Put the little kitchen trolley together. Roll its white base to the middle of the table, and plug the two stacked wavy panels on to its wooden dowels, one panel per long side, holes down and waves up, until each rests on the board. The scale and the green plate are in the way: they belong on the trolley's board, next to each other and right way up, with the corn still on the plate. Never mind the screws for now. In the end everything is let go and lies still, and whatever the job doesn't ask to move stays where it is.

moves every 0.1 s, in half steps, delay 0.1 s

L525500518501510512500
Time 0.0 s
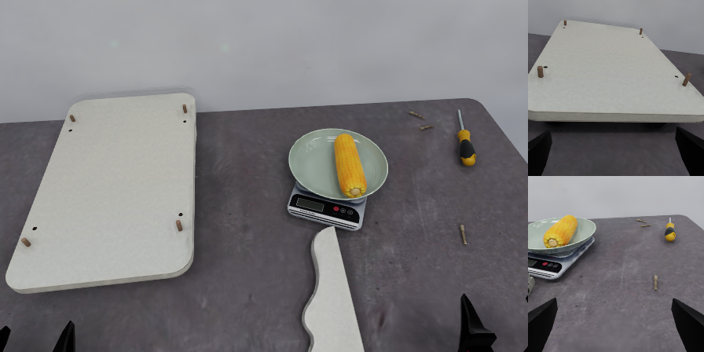C549 R577619298497521598600504502088 L428620289501522598599484502088

L550500536500520526500
L534494529504514522500
L534484533510514523500
L547490540508520529500
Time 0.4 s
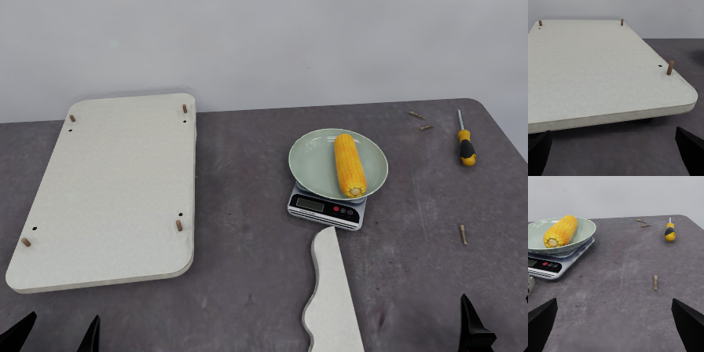C549 R577619298497521598600504502088 L436621293509524597600495492088

L561490549506526534500
L560478553511526535500
L562480553511526535500
L562486551509528535500
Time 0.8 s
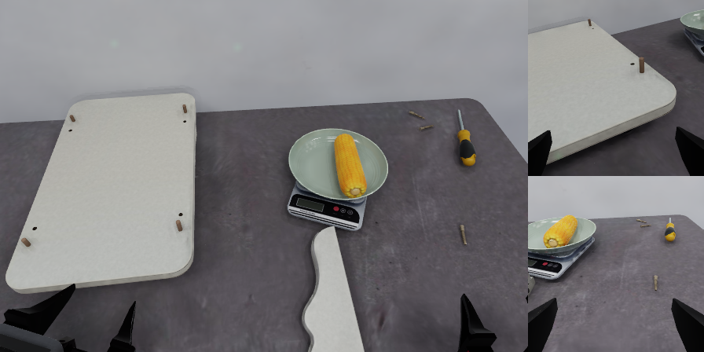C549 R577619298497521598600504502088 L447622301519527594596515476088

L563490549507528535500
L567494547506528534500
L567498547503530536500
L565500547503530536500
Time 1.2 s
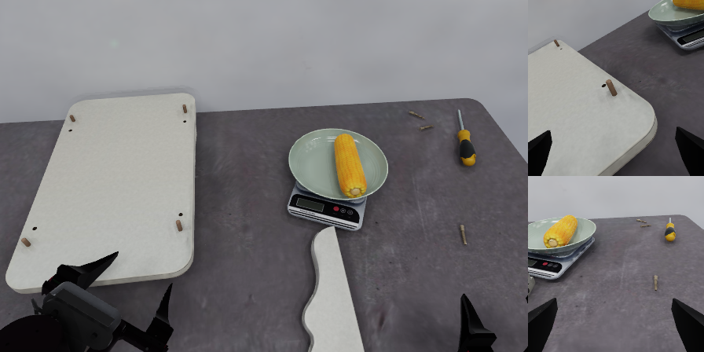C549 R577619298497521598600504502088 L458621310529529591585536461088

L565506543503530536495
L567510541501530536495
L565510541501530538493
L565512541499528538500
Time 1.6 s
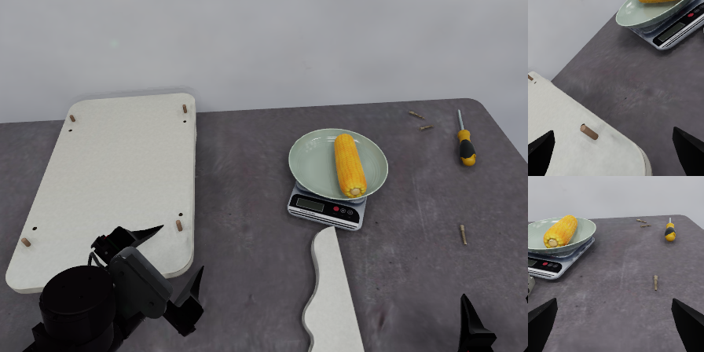C549 R577619298497521598600504502088 L471620319538535586567554449083

L565516539499528538493
L565518539499530538495
L563518539499530536491
L563518537499530536493
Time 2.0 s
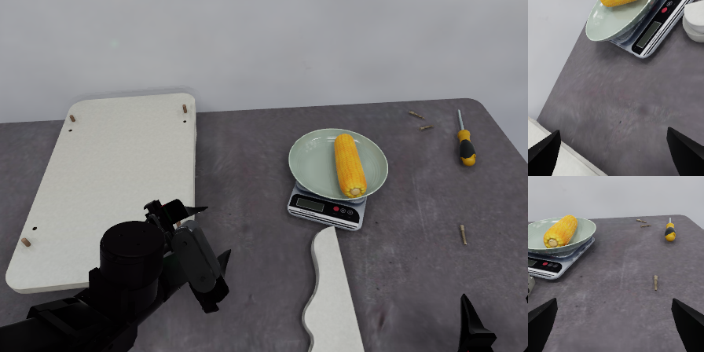C549 R577619298497521598600504502088 L483621328543543579543567440074

L563518537499530536490
L563520537497530538493
L564522535497530538489
L564524533497530538492
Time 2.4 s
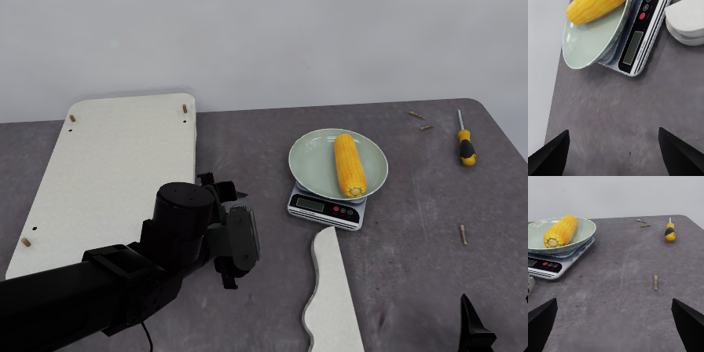C549 R577619298497521598600504502088 L495622336546552572516575435061

L562526533497530538488
L560528534497530538491
L535524519496520526495
L531524514496518524492
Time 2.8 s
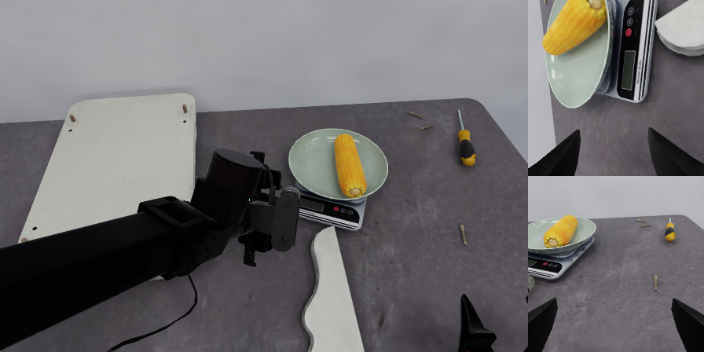C549 R577619298497521598600504502088 L506624343545562564488576436048

L535522521496518524492
L539522521498518524495
L520524507497512518500
L516522507497508514492
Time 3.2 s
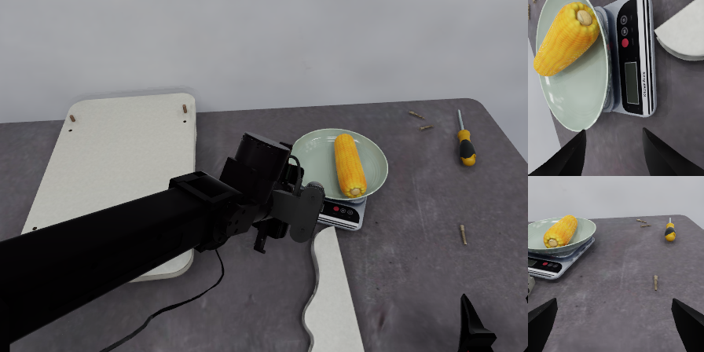C549 R577619298497521598600504502088 L513625347544567560472573438040

L517520511497508514493
L519520511497510514500
L514522505495508512500
L512522505495508510500
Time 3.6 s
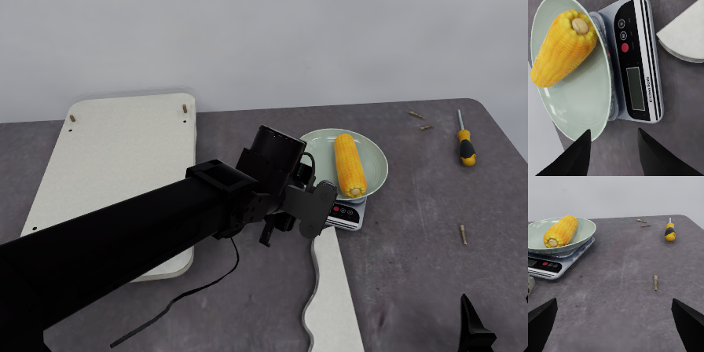C549 R577619298497521598600504502088 L516625349542570558464572440033

L512520505495506510500
L514520505497506510500
L514520505497506510500
L508520503495506508500
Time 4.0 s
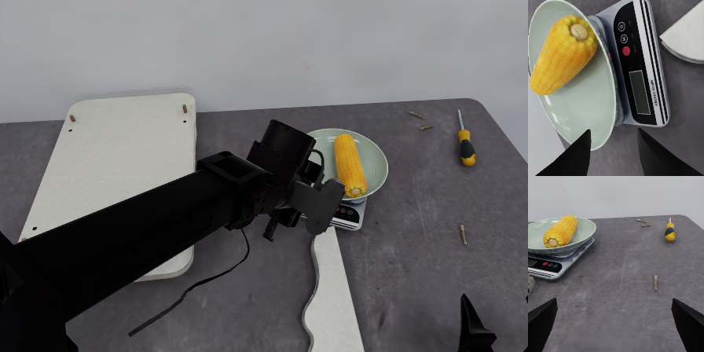C549 R577619298497521598600504502088 L518625351540572557459570441033

L502520500496502504500
L500520498
L500518498
L500518500
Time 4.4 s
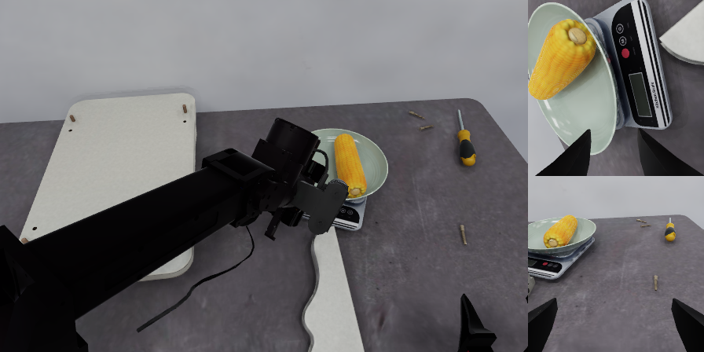C549 R577619298497521598600504502088 L519626351540573556457569442033

L500516500
L500514500
L500508500
L500504500
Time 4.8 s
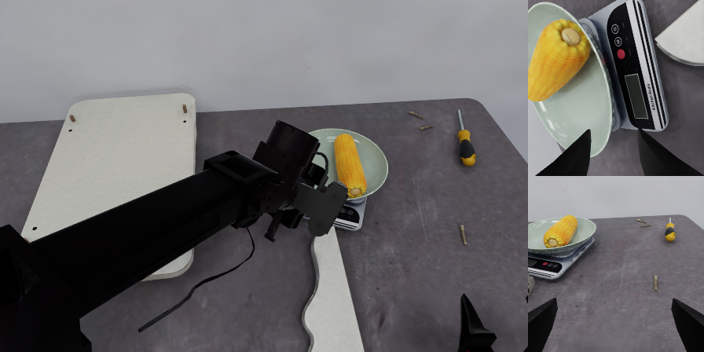C549 R577619298497521598600504502088 L519627351539573556456568441033

hold
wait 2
L511522519
L521542540
L517542535
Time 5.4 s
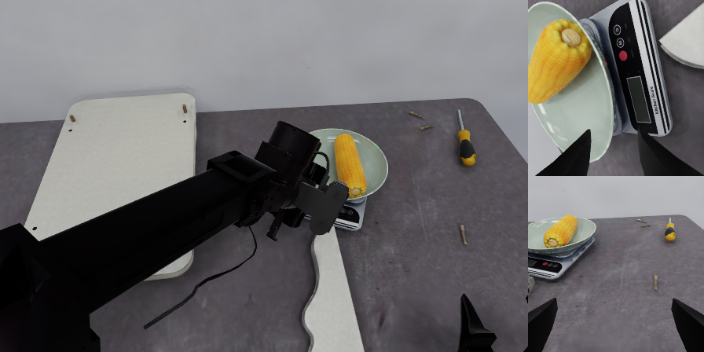C549 R577619298497521598600504502088 L521630353540573556457568441033

L512530525
L515516521
L516522521
L515530519
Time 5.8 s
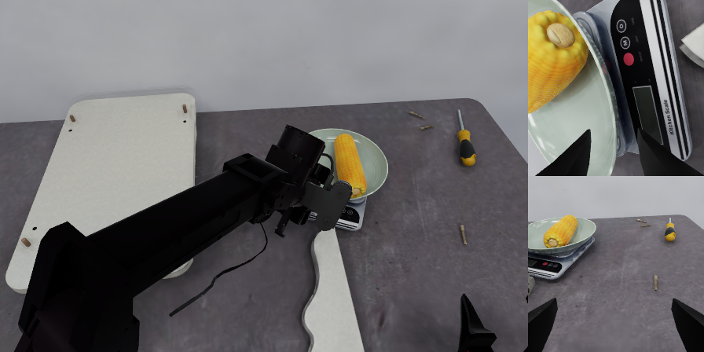C549 R577619298497521598600504502088 L524636359540573556458569441033

L507520511
L502506502
L500496500500502502467
L500496500500502502467
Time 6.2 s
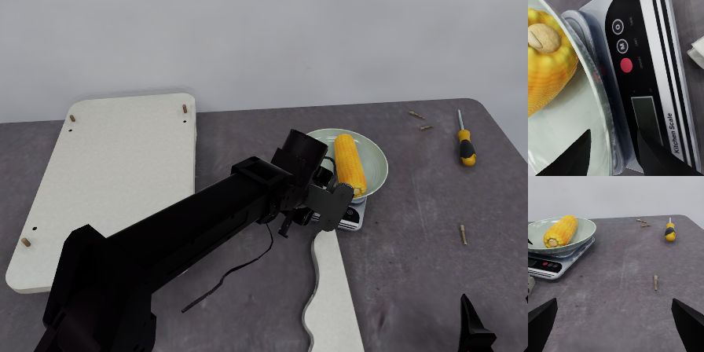C549 R577619298497521598600504502088 L525640361539573555457568440026

L500498500500502502481
L498504498500502502495
L498504498500502502496
hold
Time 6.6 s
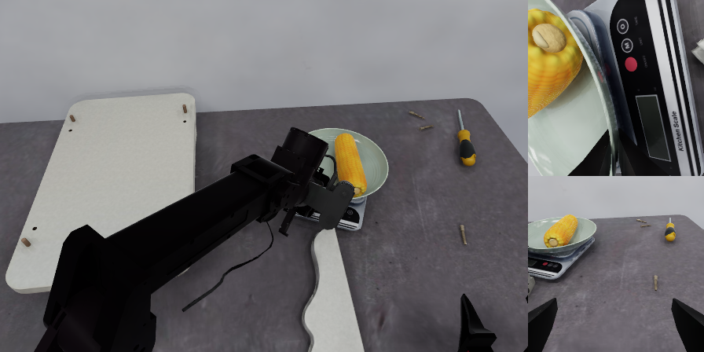C549 R577619298497521598600504502088 L525639361540573555457568441006

L498492498
L498480498
L490462497
L482446499
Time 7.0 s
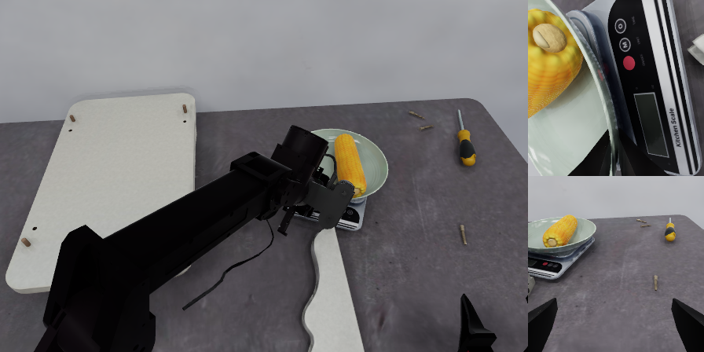C549 R577619298497521598600504502088 L525638360539575554456567440006

L474426500
L472414502504498494496
L470414502504500494496
L472418498
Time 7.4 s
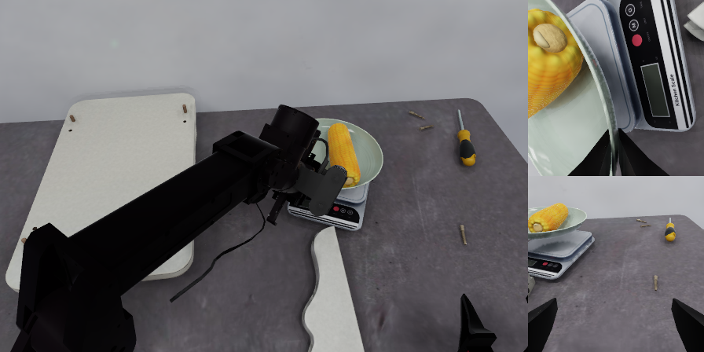C549 R577619298497521598600504502088 L519628359538575553455566439006

L484444501
L496464504506500496496
L506480504506500496496
L506482504504500496496
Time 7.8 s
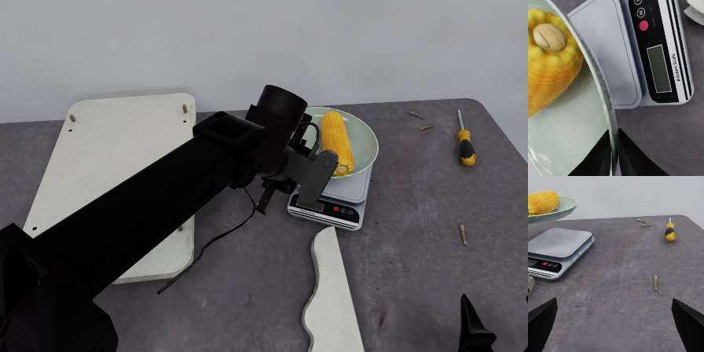C549 R577619298497521598600504502088 L516622359538576553455565439006

L508480505506500496496
L508480505506500496496
L506484504504500496496
L504486504
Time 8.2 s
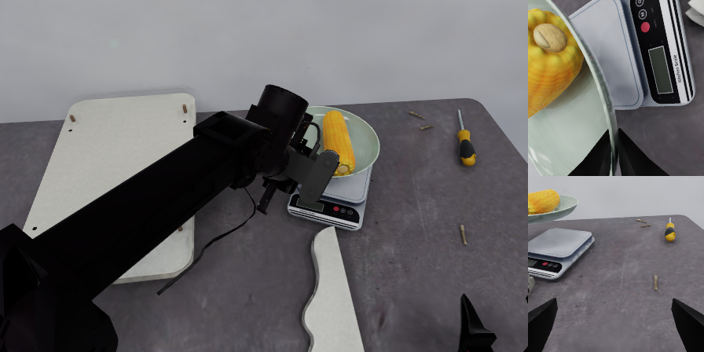C549 R577619298497521598600504502088 L516621359539575554455566440006

L502490504
L500496502
hold
hold
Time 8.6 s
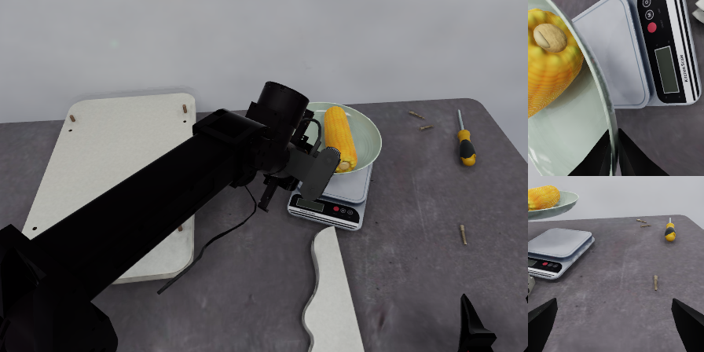C549 R577619298497521598600504502088 L516619359540574554456567441006

R497500518491496507500 L469500506500494500496
R495498536485494515500 L439500512500488500496
R491486547487492519500 L420496520502482498496
R488478549490490521500 L418494524502482498496
R490482549488490521500 L424496521502484500496
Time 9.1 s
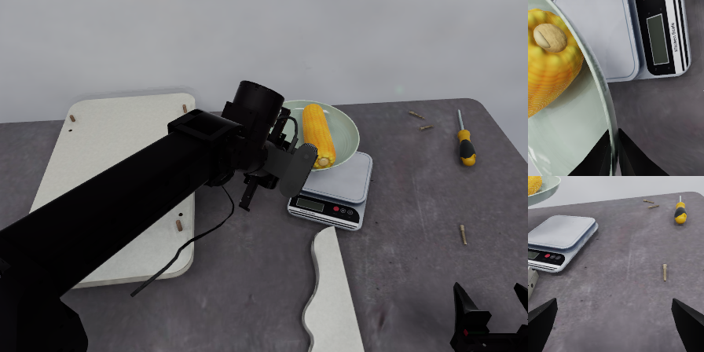C549 R576620304492533594599512504088 L506619361536574557460567437006

R490486549486490521500 L427498517500484500496
R490488549484492521500 L425500517500484500496
R490490549484492521500 L420498518502482500496
R491492547485492519500 L422498518502484500496
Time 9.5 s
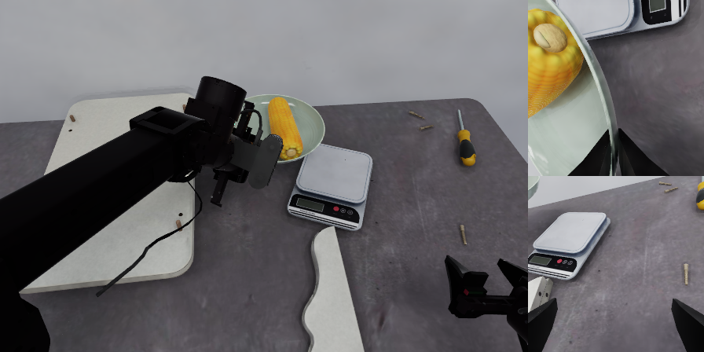C549 R575619313483542589597525507088 L492619364530574560467567434006

R491492545483492519500 L422498518502484500496
R493494546480490521500 L423498516500484500496
R493500544480490521500 L423498516500484500496
R491502541478492520500 L423498516500484500496
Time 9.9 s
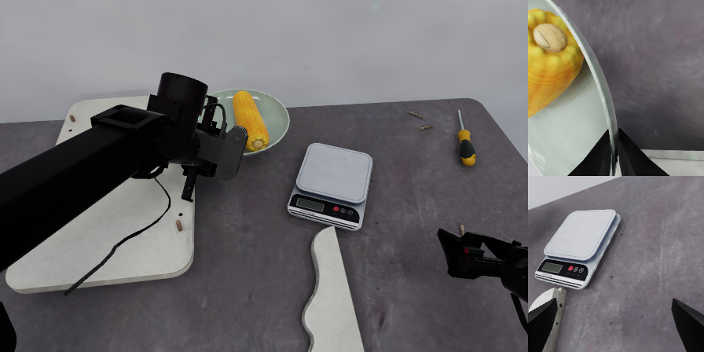C549 R573617322473548583592537509088 L477618367524574563474568431006

R491502543478492520500 L423500516500484500496
R491502541478492520500 L425500515500484500496
R491504539478492520500 L425500515500484500496
R491504539478490520500 L425500515500484500496
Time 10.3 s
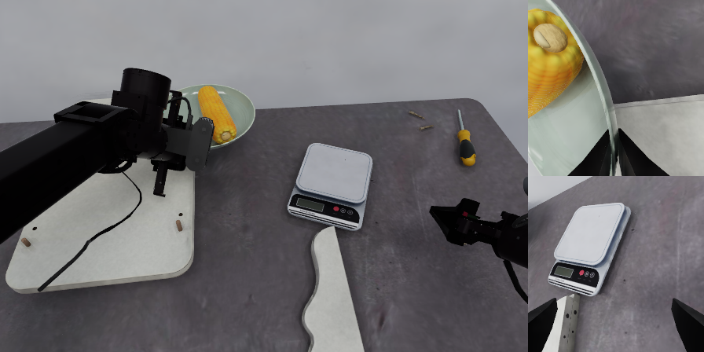C549 R572617330462555575587549507088 L463618370517574566481568429006

R491504541478490520500 L423500514502484500496
R491506539478492520500 L423498514500484500496
R491506537476492520500 L423498516500484500496
R493508538476492520500 L425498517500484498496
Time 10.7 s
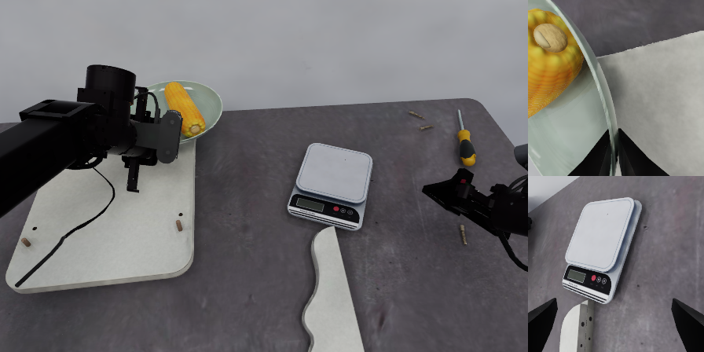C549 R570617339452558566580560505088 L448618373510573567489568428006

R491508537476490520500 L423504514498484498496
R491510537476490520500 L423506514498486500496
R491508535476490520500 L427506513498486500496
R491510541472490524500 L435516511498488500496
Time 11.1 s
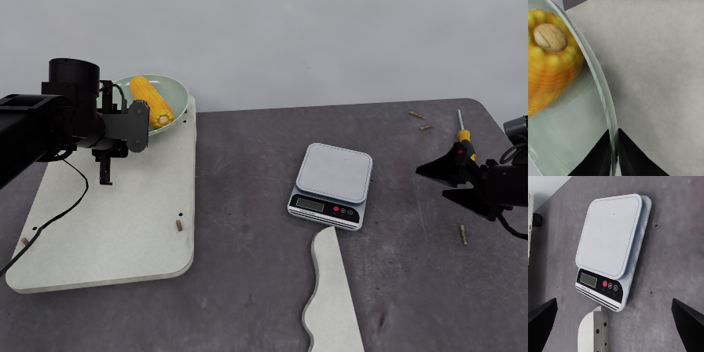C549 R569617347441560555572570501088 L433617376503573569497569427006

R489510547470488528500 L441528510498488500496
R492512527476492520500 L465524507498492500496
R490512523477492518500 L484526505
R492508529479492518500 L496530502
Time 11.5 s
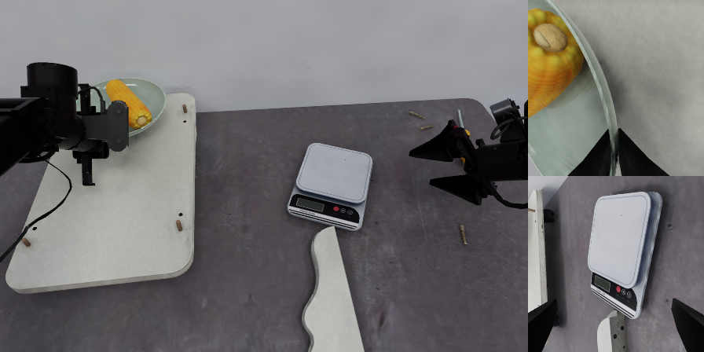C549 R568617356431558543562578494088 L424620378499573568502568427006

R492512531479492518500 L496534502
R495512512483494513500 L496526502
R495510510487494511500 L496522502
R495508514487494511500 L498520502
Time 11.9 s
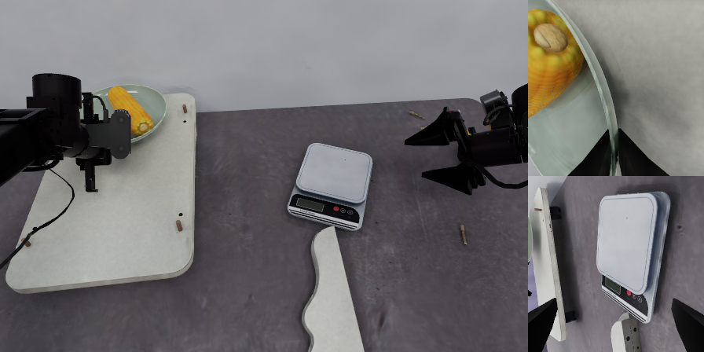C549 R567618361425556535556582489088 L423625378499573568502568427006

R495510514487496511500 L500524500
R495512510487496511500 L500522500
R497508510489496509500 L500520502
R495510510489496509500 L500520502
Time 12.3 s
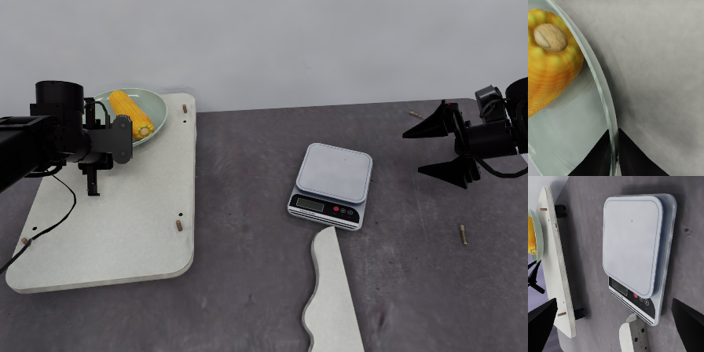C549 R566618365421554531552584486088 L423627378499573568502568427006

R495512510487496509500 L500520500
R496512506489496509500 L500518500
R496512498492496505500 L500512500500500500520
R498510496496498504500 L498508500500500500520
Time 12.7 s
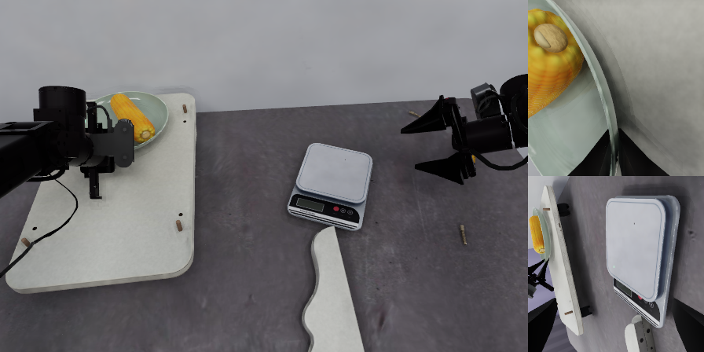C549 R566618367419552527549585483088 L423630378499573569502569427008

R498508496 L498508498498500500514
R498508498 L500510494
R500506498 L498512494
R500504498 L500510494
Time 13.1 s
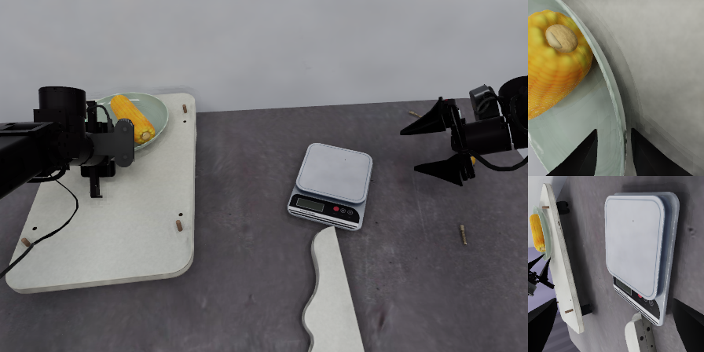C549 R566618367419552526549586482088 L423629379498572569502570428024

R500506498 L500508496
R500506500 L500506498
L500506498
hold
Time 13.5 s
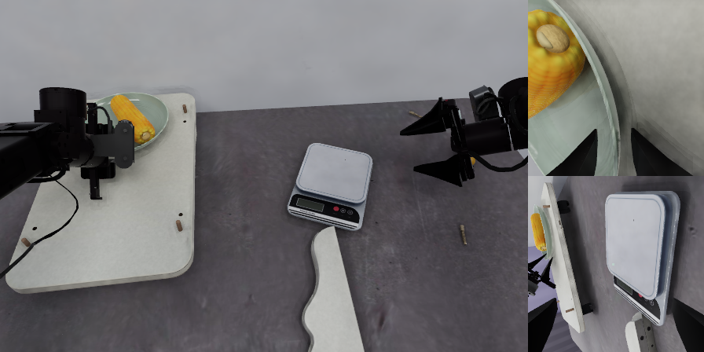C549 R566619367418551526548586482088 L423630378499573568502568427024

hold
hold
R486522501 L499482492500500500511
R472544502 L499464484500500500511
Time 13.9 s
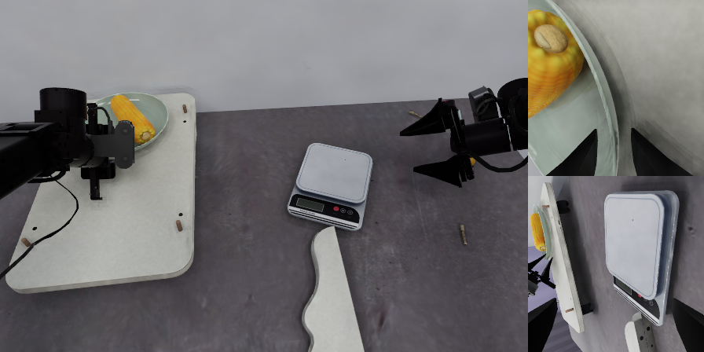C549 R566620366418551526548586482088 L423630378499573568502568427026

R464548505 L500444468500500500512
R465536509 L503436456502500498506
R475526510 L505446456
R487512507 L532462468497496490500
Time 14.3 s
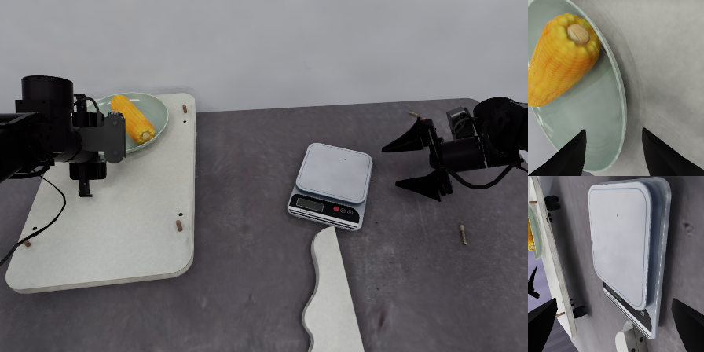C549 R559630366417551524547586481088 L423620372499573569502569428040

R498500506 L558474476495492480500
R502494504 L551486486495494484500
R502494504 L552490496497492482493
R502494502 L560498502498488478493
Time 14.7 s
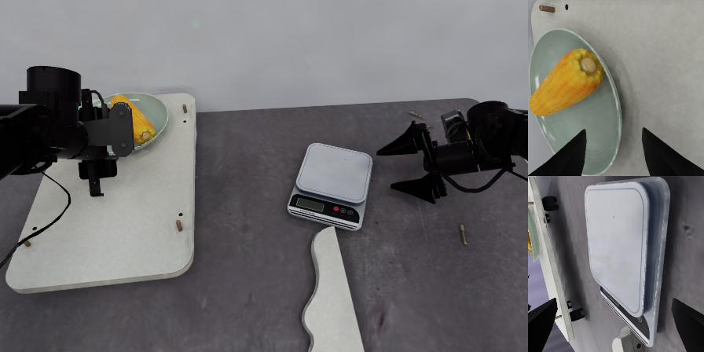C549 R558631366417551525547586481088 L432616369504574567511567426039

R502494502 L574500503496488476500
R502494502 L576502502496488474494
L574500503496486472495
L572498503496488474500
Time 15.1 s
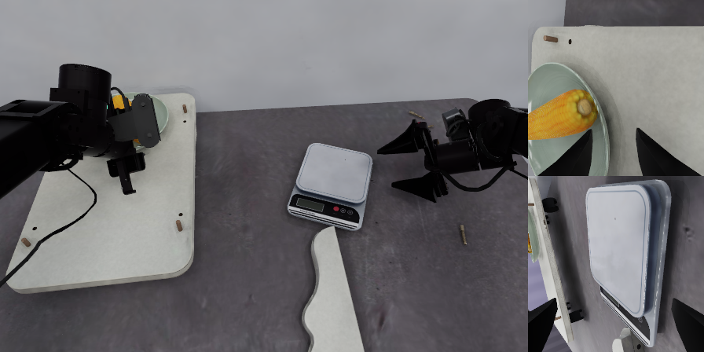C549 R558631367418551526548586482088 L444617369510575566526562426030

L576498504496488474494
L576498504496486472494
L574500503496488474500
L574500505496488474494
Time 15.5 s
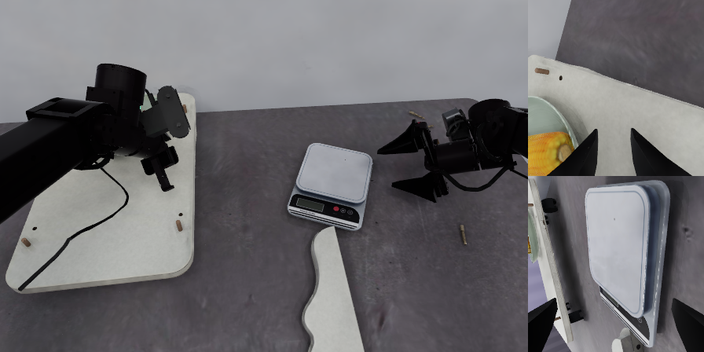C549 R559631367418552526548586482088 L458617370517574565540554427023

L576498508498486472494
L574498505498488474500
L576496508498488472494
L576494508498486472495
